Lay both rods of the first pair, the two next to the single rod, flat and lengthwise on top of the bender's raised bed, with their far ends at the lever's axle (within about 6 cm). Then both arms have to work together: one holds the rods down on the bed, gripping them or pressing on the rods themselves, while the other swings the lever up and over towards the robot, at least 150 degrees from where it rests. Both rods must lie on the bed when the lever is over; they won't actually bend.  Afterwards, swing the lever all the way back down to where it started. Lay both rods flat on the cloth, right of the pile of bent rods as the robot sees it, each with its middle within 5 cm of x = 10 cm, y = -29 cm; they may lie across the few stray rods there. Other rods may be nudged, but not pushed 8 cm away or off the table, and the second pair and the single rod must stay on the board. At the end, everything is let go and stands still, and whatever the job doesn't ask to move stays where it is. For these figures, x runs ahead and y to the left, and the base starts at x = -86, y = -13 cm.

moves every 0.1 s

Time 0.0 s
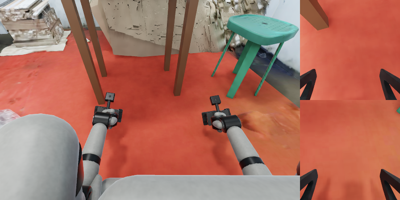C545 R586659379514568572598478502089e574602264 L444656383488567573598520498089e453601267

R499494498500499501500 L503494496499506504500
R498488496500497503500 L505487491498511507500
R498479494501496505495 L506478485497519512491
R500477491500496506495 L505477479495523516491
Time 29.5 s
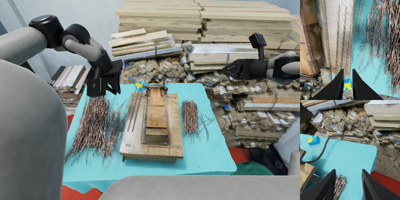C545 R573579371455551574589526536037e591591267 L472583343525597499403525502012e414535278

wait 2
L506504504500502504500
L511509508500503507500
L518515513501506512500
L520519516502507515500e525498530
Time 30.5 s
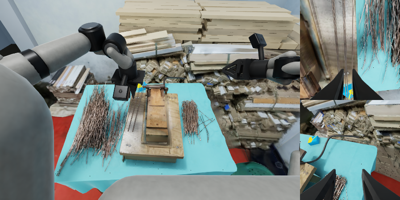C545 R573579371455551574589526536037e591591267 L482597350500600500401500515012e426539292

L503516502e506493505
L502511503
L503506505
L504508502
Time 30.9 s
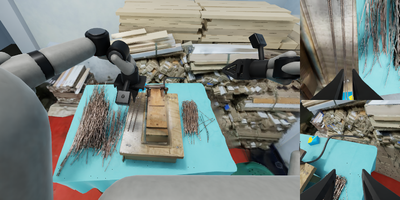C545 R573579371455551574589526536037e591591267 L482601351498600500401498515012e427538293

L503509501e504492503
L502509501e504490502
L500505503
L503503505
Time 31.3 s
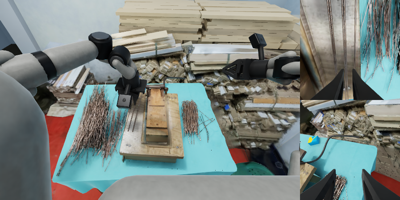C545 R573579371455551574589526536037e591591267 L483605351498600499401499515012e428537294

L503503503
L502501502
hold
hold
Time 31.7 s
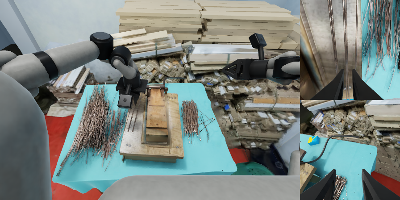C545 R573579371455551574589526536037e591591267 L483605351499600500401499515012e429537294

hold
hold
hold
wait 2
L501501500
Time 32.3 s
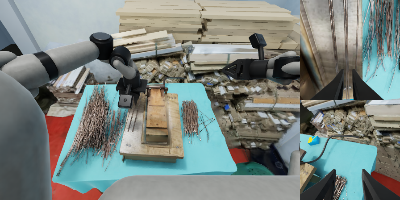C545 R573579371455551574589526536037e591591267 L483606352499600500401499515012e429538294

L502503500
L502504499
L502504499
L501503500
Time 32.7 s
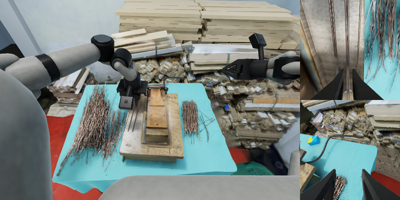C545 R573579371455551574589526536037e591591267 L484607352499600500401499514012e429539294

L501503500e501496501
L500504500e501495500
L499504499
L501501500
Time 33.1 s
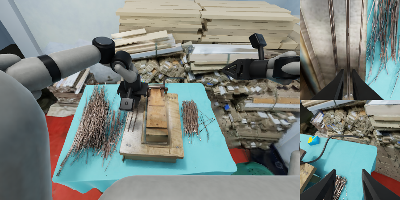C545 R573579371455551574589526536037e591591267 L484609352500600499401500514012e429539294

L500502499
L500504499
L500504499
L501506498
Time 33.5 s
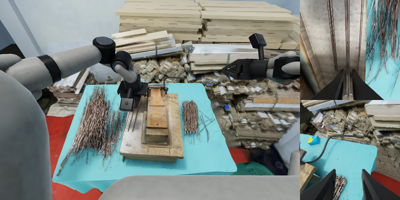C545 R573579371455551574589526536037e591591267 L484610352500600500401500514012e430539294

L500500500
L500500500
L500499499
hold
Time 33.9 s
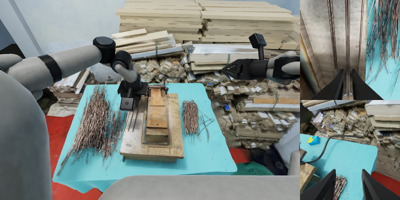C545 R573579371455551574589526536037e591591267 L484610353500600500401500514012e430539295

hold
L499500499500500500488
L499501499500500500488
R494504502499500501500 L499491498
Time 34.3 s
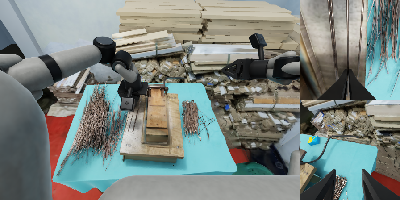C545 R572579371455551573589526536037e590591268 L484609353500600500401500514002e430538294

R489510504497500502500 L500481496
R483516506495500503500e497499505 L500470493
R483517508494501503500e497498507 L499462490
R486511506496500503500 L498470491
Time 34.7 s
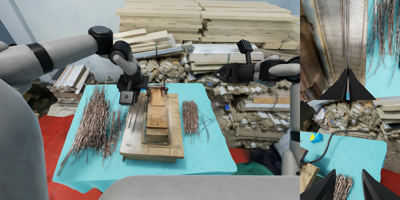C545 R566586372453554570588533535037e588592269 L486599350502600500401502514003e428532292

R486510506496500503500 L498476485501499502497
R481513507494499504500 L498477476500497502497
R483511506495499503500 L499480478
R486511506495500503500e497497507 L497483479501497502497e492475482
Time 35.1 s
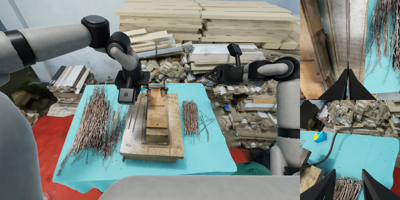C545 R559591375449556565586539533037e584593273 L486592342500600500401500510003e424524287

R483515507494500503500e495497508 L499487469500496502497e490474477
R485513506495500503500 L503487472
R485510507495501503500 L504487476501497500497
R481513508493500504500 L506490469501496500497
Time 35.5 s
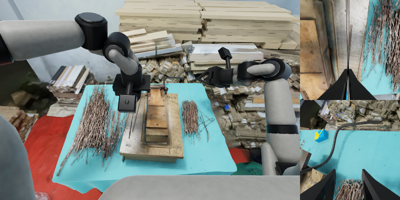C545 R553597377446558561584546530037e581592276 L487588331499600501400499506003e421517281

R483512505494499504500e493497509 L507491470500498500497
R485512506494500503500e494496509 L512492476
R482513508493500504500 L519494475500498500497
R483510507494500504500 L518495476
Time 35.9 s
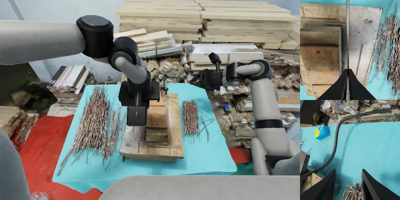C545 R546603380443561555581553525037e577592280 L493586321500600501400500503003e420514277

R481508506494499505500 L521500486
R479511508493499505500 L527507490
R481510505494499503500 L525507489
R481510506494499504500 L516511491e510499511
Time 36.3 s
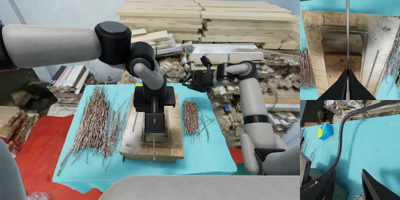C545 R539608382438562549577561520037e572590284 L502588318500600500400500502003e423516281

R480511508492499505500 L508516495e508499508
R484509506494499503500 L506509499
R485504505496499503500 L504503501
R487505506495500503500 L501505500
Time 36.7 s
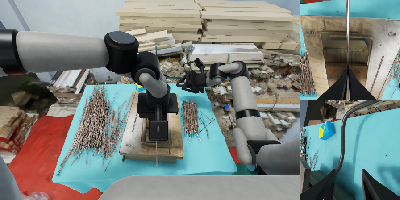C545 R533612385434562543573567515037e569588289 L504592317499600501400499503003e425516283

R487507505494500503500 L500506499
R490503504496499502500 L500505499
R493501504497499501500 L501503499
R493501504497500502500 L500502498
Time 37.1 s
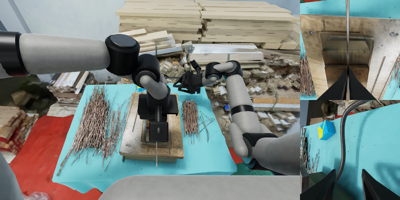C545 R530614386432563539571570511037e567585292 L504593317499600501400499503003e425517283

R492502503497500502500 L500502498
R492502503497499502500 L500502499
R493501504497499502500 L500502499e503495500
R494499504497500502500 L500502499e503494500
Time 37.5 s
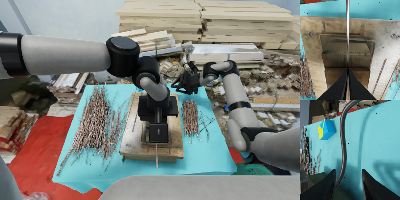C545 R527616387430563535569572508037e566583294 L504594317499600500400499503003e425516284

R495498502
R497498501e503497501
R500498501e505497500
R502500501
